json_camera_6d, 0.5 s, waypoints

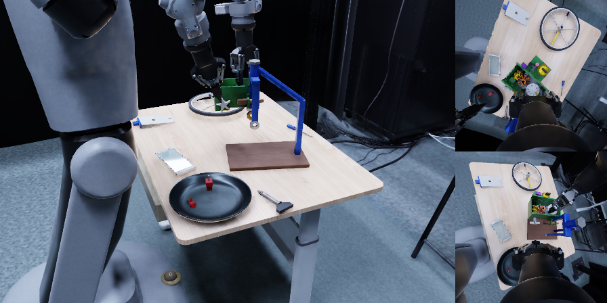R -19 -137 1062, 29 69 66, 94 -32 -8, 0. L 57 -196 1194, 7 89 45, 68 -37 63, 48. Camera 628, -1 -87 -49
{"right": {"position": [-0.019, -0.137, 1.062], "rotation": [-0.162, -0.647, 0.745, 0.943, -0.324, -0.076], "gripper": 0.000}, "left": {"position": [0.057, -0.196, 1.194], "rotation": [-0.728, -0.268, 0.631, 0.683, -0.373, 0.628], "gripper": 0.048}}

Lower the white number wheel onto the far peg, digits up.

{"right": {"position": [-0.019, -0.137, 1.062], "rotation": [-0.162, -0.647, 0.745, 0.943, -0.324, -0.077], "gripper": 0.000}, "left": {"position": [0.056, -0.196, 1.195], "rotation": [-0.775, -0.243, 0.583, 0.628, -0.396, 0.670], "gripper": 0.035}}
